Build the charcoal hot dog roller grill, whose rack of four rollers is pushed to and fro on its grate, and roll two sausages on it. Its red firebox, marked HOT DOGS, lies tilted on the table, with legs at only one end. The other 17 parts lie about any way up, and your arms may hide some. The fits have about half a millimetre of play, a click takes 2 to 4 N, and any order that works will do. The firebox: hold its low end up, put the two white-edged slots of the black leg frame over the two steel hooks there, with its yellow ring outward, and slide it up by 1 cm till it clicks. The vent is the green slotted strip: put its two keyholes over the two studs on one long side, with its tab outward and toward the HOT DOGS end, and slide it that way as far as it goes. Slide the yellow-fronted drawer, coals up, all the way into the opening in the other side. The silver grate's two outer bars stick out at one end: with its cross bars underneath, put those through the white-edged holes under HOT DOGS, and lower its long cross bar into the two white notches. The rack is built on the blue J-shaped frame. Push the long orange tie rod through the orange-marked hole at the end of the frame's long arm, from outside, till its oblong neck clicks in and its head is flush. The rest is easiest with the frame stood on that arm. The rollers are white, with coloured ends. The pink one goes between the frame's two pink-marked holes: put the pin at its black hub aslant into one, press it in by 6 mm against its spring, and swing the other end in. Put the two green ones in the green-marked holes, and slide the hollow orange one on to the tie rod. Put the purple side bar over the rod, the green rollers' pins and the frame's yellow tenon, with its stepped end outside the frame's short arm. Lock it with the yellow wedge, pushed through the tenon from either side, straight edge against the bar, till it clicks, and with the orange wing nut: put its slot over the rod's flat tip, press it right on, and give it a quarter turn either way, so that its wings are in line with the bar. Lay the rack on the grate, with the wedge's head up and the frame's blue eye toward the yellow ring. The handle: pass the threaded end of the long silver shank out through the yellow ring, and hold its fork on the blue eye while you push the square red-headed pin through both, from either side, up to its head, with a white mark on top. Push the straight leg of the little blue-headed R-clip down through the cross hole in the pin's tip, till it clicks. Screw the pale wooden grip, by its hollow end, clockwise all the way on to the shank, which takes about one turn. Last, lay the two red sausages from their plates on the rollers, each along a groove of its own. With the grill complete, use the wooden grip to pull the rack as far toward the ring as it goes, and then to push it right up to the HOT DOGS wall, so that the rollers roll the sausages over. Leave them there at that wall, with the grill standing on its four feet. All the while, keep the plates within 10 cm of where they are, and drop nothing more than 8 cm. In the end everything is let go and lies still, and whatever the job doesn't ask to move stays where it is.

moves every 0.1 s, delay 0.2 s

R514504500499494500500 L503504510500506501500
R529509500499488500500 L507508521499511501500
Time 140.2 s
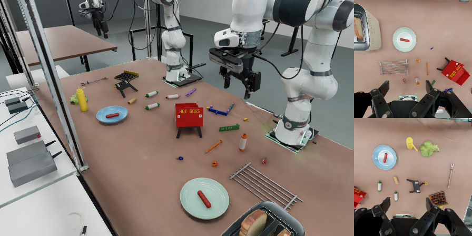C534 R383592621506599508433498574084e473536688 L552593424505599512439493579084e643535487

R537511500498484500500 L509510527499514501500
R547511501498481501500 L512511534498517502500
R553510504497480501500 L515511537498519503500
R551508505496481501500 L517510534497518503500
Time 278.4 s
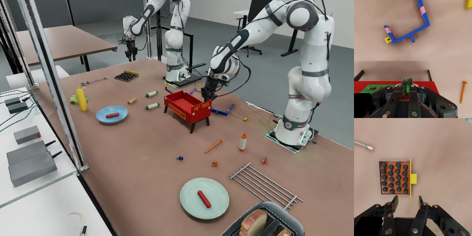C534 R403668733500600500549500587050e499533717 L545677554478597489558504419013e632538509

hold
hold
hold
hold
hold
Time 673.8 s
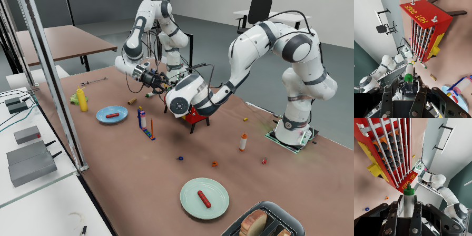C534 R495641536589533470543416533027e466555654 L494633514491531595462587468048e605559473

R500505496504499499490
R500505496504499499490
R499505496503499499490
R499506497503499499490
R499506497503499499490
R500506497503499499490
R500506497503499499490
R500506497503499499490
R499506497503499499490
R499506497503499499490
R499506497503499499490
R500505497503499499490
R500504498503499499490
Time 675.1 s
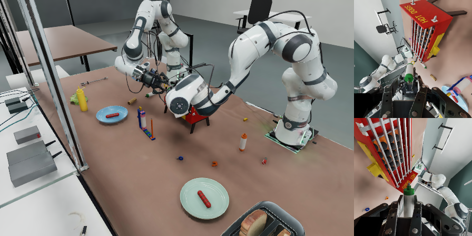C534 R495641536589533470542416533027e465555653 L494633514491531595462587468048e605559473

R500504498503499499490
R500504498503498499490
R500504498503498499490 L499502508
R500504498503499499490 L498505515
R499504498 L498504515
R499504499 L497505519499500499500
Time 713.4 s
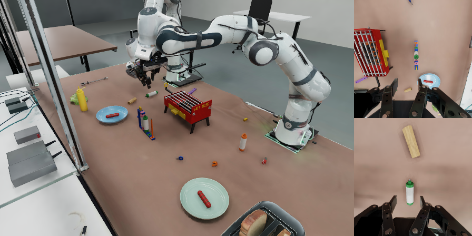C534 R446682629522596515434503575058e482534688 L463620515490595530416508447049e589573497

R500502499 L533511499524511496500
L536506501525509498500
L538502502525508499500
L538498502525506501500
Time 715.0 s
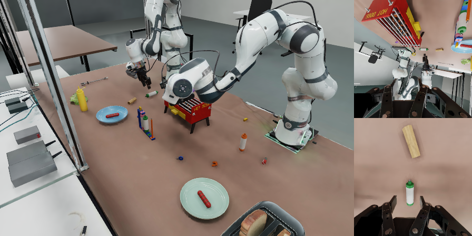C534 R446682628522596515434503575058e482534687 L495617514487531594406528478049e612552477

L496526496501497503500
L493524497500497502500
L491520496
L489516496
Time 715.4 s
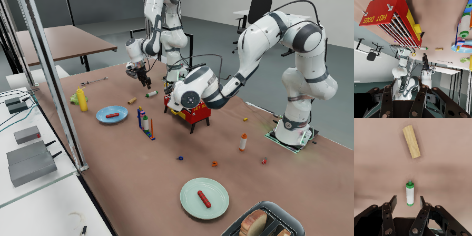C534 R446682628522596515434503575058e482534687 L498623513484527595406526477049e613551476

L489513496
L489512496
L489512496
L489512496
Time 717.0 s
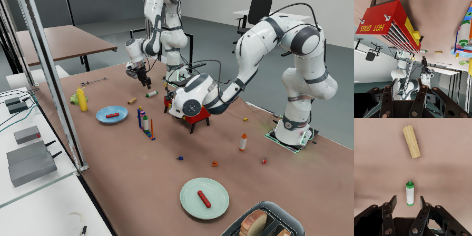C534 R446682628522596515434503575058e482534687 L499631513483527595407526476049e611553475

L492501497
L493500496
L494499496
L495498496
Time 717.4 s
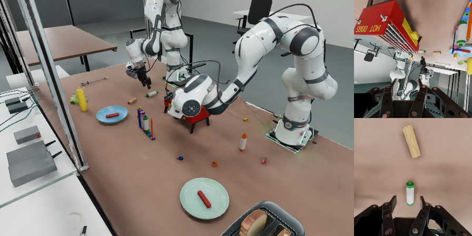C534 R446682628522596515434503575058e482534687 L498632513482527595407525475049e611554475

L495498497
L496497497
L496498498
L496498498
L496498497
L496498497
L496498497
L496498497
L496498497
L496498498
L497499498
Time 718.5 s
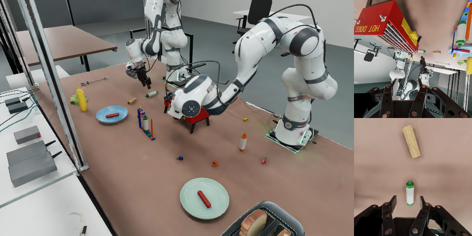C534 R446682628522596515434503575058e482534687 L497632513482527595407525475049e610554474

hold
hold
hold
R502508502499500499500 L502500501
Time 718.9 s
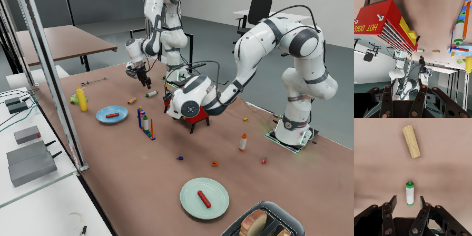C534 R446682628522596515434503575058e482534687 L496632512481527595406524475049e610555474

R504517503497500498500 L502500501
R505524505497500498500 L502500501
R505529506496499498500 L502500500
R504528506496498498500 L502500500
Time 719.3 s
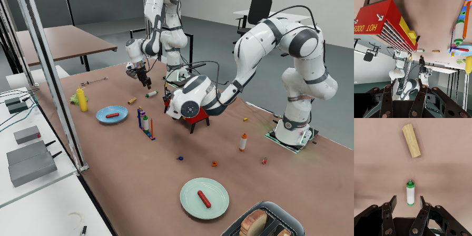C534 R446683628523596514435504576058e481534687 L496632512481526595406524475049e610555474

R503525505496498498500 L502500500
R502520504497497499500 L502500500
R501517504497497500500 L502500500
R501515503497498500500 L502500500
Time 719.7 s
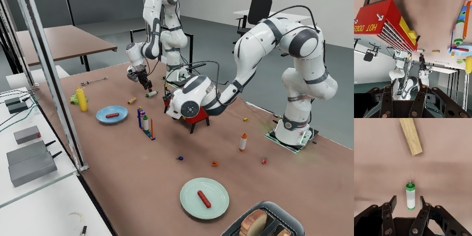C534 R448690629526596513436507577058e478536683 L496632512481526595406524475049e610555474

R502514503497498500500 L502500500
R502514504497498500500 L502500500
R502513504497497501500 L502500500
R501511504498497501500 L502500500
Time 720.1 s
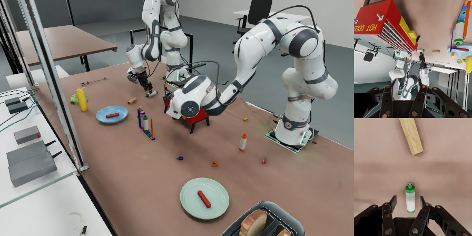C534 R448693630527596512436509577058e476537681 L496632512481526595406524475049e610555474

R501509504498497501500
R500507504498498501500
R500506503498498501500
R500505503498498501500
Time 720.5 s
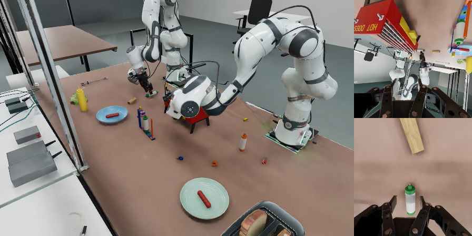C534 R449695630527596512436509576058e475537680 L496632513482526595406525475049e610555474

R500505503498498501500
R500505503498498501500
R500505503498498501500
R500505503498498501500
R500505503498498501500
R500503503
R500502502
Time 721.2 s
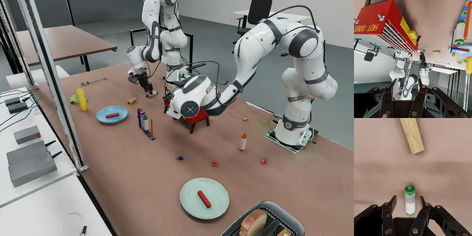C534 R449695630526596511435509576058e475537680 L496632513482526595406525475049e610555474

hold
hold
hold
R500502500
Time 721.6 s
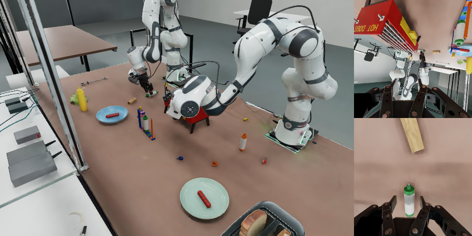C534 R449696631526596511435509575058e475537680 L496632513482526595406525475049e610555474

R500503500
R500503501
R501503500
R500502500
hold
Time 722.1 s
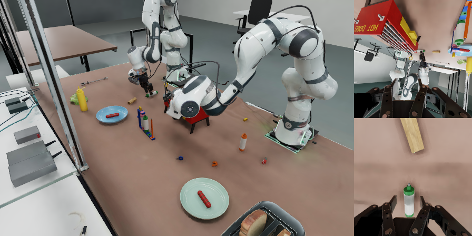C534 R449696631526596510435510575058e475537680 L496632513482527595406525475049e610555474

hold
R501502500
R501504500
R501503500
R501503500
hold
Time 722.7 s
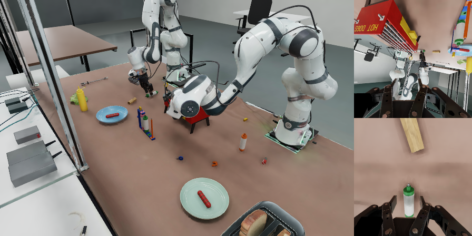C534 R449697631526596510435510575058e474538679 L496632512482527595406525475049e610555474

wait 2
R501502499
R502503499
R502503500
R501503500
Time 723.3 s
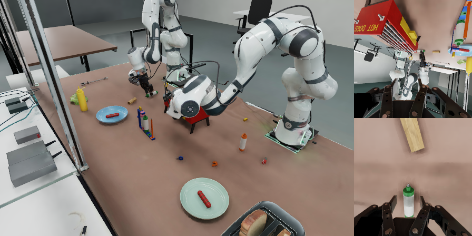C534 R449698631526596510435510575058e474538679 L496632512482527595406525475049e610555474

hold
hold
hold
hold
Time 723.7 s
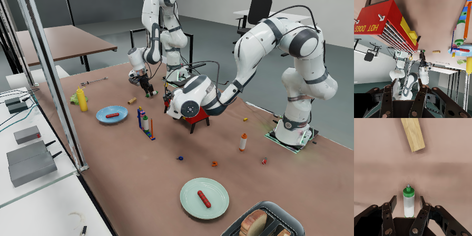C534 R449699631526596510435510575058e473538678 L496632512482527595406525475049e610555474

hold
R501501500
R501503500
R501503500
R501502500
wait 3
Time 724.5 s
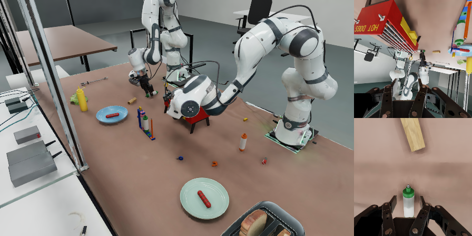C534 R449699631526596510435510575058e473538678 L496632512482527595406525475049e610555474

R501500500500500500460
R501500500500500500460
R501500500500500500460
R501500500500500500460
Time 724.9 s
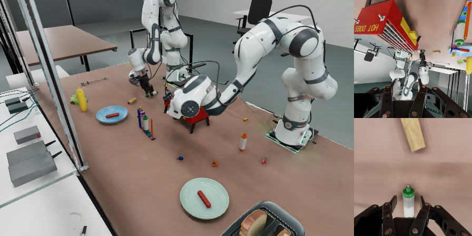C534 R449699631526596510435510575050e473538678 L496632512482527595406525475049e610555474

R500500500500500500473
R500500500500500500473
R500500500500500500473
hold
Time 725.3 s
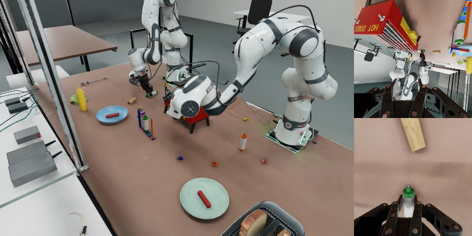C534 R449699631526596510435510575027e473538678 L496632512482527595406525475049e610555474

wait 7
R500488499
R500476499 L500501500
R498461496
R497447494
R496448494
R496444494
R496443496500501501490
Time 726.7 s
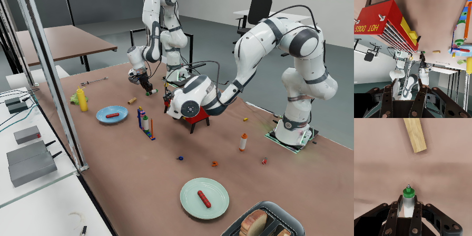C534 R449694629527596510434511574027e476537681 L496632512482527595406525475049e610555474

R495443496
R495440498
R495438500
R495437502502502501490
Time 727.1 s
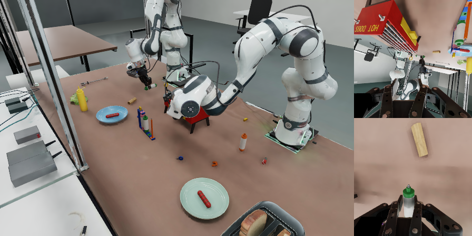C534 R449681626527596509433512573027e483534689 L496632512482527595406525475049e610555474

R494452504502502501490
R494452507502503502490
R495451510503503502490
R496445512503503502490
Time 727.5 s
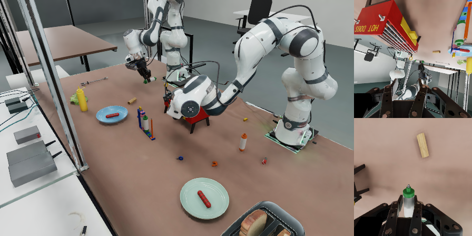C534 R449667624528596508433514573027e490532696 L496632512482527595406525475049e610555474

R495453511503503502490
R495451513503503503490
R497449515504504503490
R498447517504504503490
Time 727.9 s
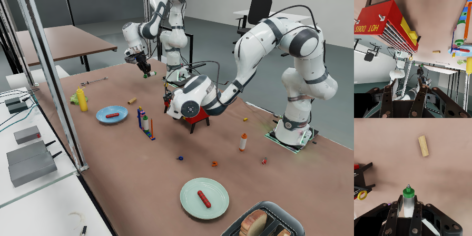C534 R449656624529596507433515573027e495532702 L496632512482527595406525475049e610555474

R500446512504507502490
R503446508504510501490
R507457496505516498490
R512468484505521495490
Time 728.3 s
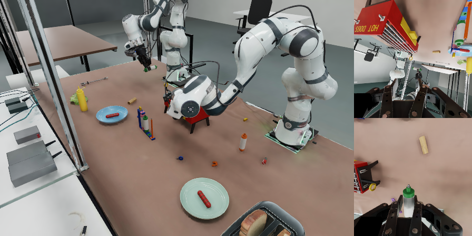C534 R451644625529595507434515574027e500532707 L496632512482527595406525475049e610555474

R516480472505524492490
R518488464506525490490
R518492459507525488490
R518495456509525487490
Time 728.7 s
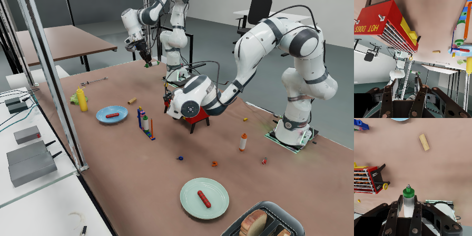C534 R455637620535594502449517585027e501532708 L496632512482527595406525475049e610555474

R517495455510525486490
R517495454510525486490
R517494454511524486490
R517493455511524486490
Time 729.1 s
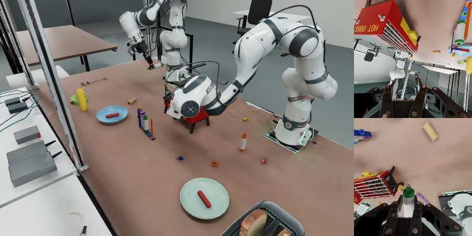C534 R462636607546589496473518595027e496532701 L496632512482527595406525475049e610555474

R517493455512523485490
R518493455512522485490
R517493455512522485490
R517493455513521485490
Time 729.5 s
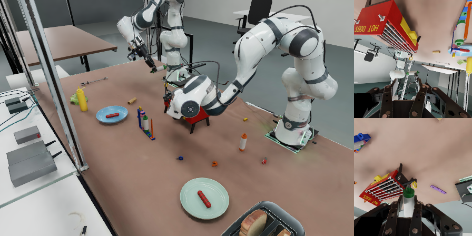C534 R468636594557582490498513599027e490532694 L496632512482527595406525475049e610555474

R517493456514521484490
R517493455514520484490
R516494456514520484490
R516494456515519484490
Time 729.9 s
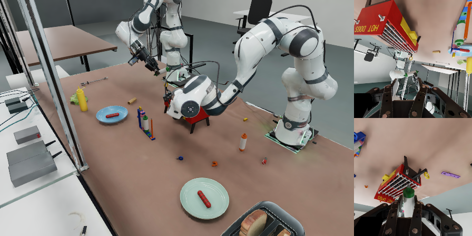C534 R475636582567573485520502598027e484534687 L496632512482527595406525475049e610555474

R515494456515519483490
R515494456516518483490
R514495456516517483490
R514495456516517483490
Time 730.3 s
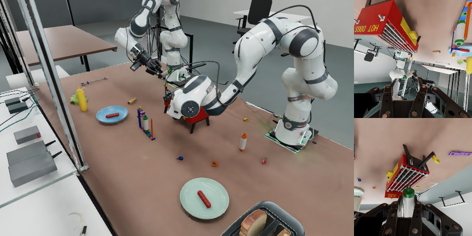C534 R481635571575563479538486592027e479536680 L496632512482527595406525475049e610555474

R514495456516516483490
R513495457517516482490
R513495458517515482490
R512495458517514482490
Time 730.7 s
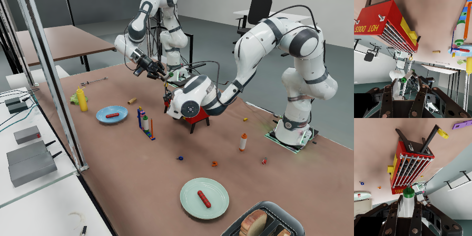C534 R486635559581553473548467581027e474540673 L496632512482527595406525475049e610555474

R512495459517513482490
R511495460517513482490
R510495463516511483490
R509496466515510484490
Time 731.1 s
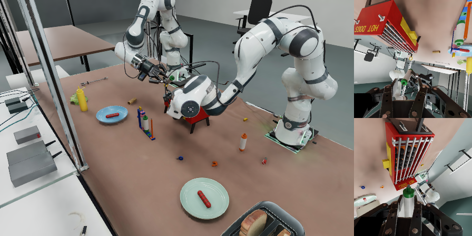C534 R490634549585542468552447567027e471544666 L496632512482527595406525475049e610555474

R507499471513508486490
R505503475511506488490
R503507482509504492490
R501509486507503494490
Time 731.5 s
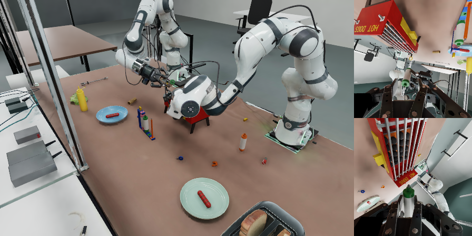C534 R493635540587533463549432555027e468548661 L496632512482527595406525475049e610555474

R501508489505502496490
R501505491504501497490
R501503492504500498490
R501502493503500498490
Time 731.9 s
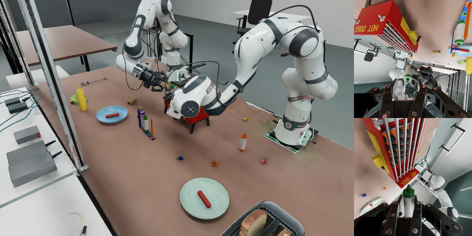C534 R493640538587530462547427550027e466551658 L496632512482527595406525475049e610555474

R500503493
R500503494
R500500494
R500498494
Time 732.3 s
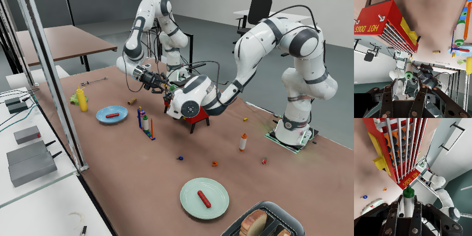C534 R494642538587530462547426549027e465553657 L496632512482527595406525475049e610555474

R500495494
R500494494
R500494494
R500494494
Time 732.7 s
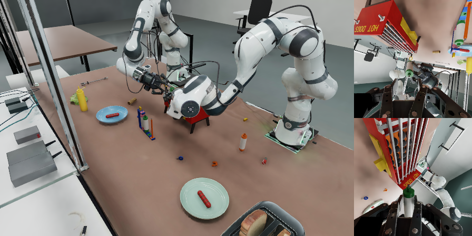C534 R493643537588530462546426549027e465553656 L496632512482527595406525475049e610555474

R501495494
R501495495
R501497497
R501498499
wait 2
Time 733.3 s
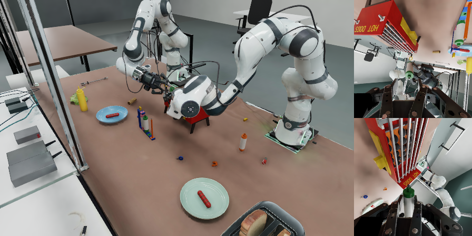C534 R494642536588530462546426549027e465554656 L496632512482527595406525475049e610555474

hold
R500498499
hold
hold
hold
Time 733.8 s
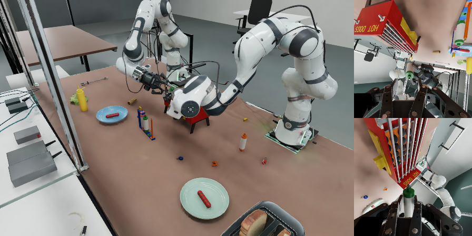C534 R493642536588530462546426548027e465554656 L496632512482527595406525475049e610555474

hold
R501499503
R501499503
R501499503
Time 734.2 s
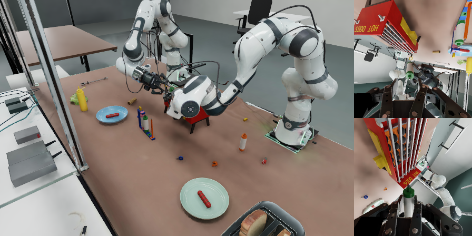C534 R493642536588530462546425548027e464554655 L496632512482527595406525475049e610555474

R501499503
R501499503
R500500503
R500500503
R500500503
R500500502
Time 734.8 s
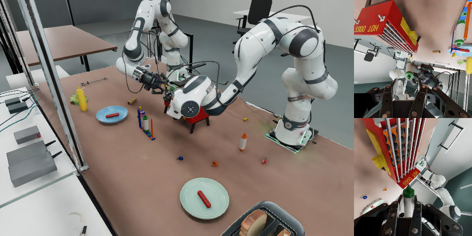C534 R494642536588529462545425548027e464554655 L496632512482527595406525475049e610555474

R499500502
R499500502
R499500502
R499500502
R499500502
R499500502
R499500502
R499500502
R499500502
R499500502
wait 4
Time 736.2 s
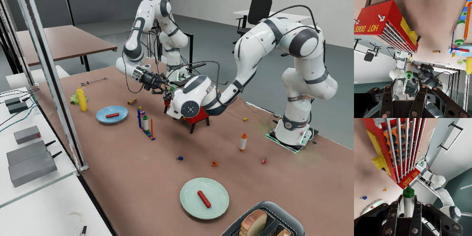C534 R494642536588530463546425548027e464554655 L496632513482527595406525475049e610555474

L499502508
L498505516
L498505515
L499506518
L500506517
L501506515
L501505514501500500500
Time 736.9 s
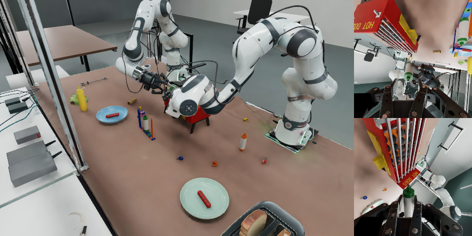C534 R494642536588530463545425548027e464554656 L495633517482527595406525475049e609555475

L502505512
L502504511
L502504508
L502503507
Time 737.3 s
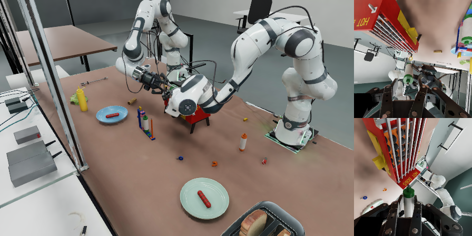C534 R494642536588530463545425548027e464554656 L494634521482526595406525476049e608555476

L501503508
L501502507
L502502507
L502502505
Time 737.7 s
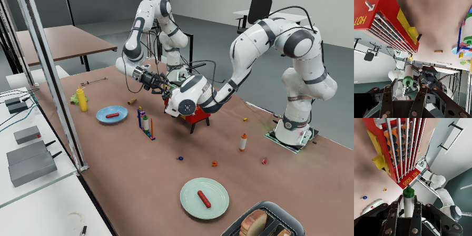C534 R494642536588530463546425548027e464554656 L494635523482526595406525476049e608556476

L503501503
L503501502
L503501501
L503501501
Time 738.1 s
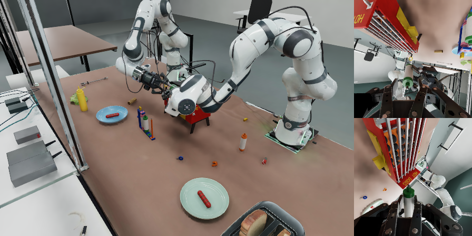C534 R494642536588530463546425548027e464554656 L494635524482526595406525476049e607556477

L503501501
L503500501
L502500501
L502499500
L501498500
L501498499
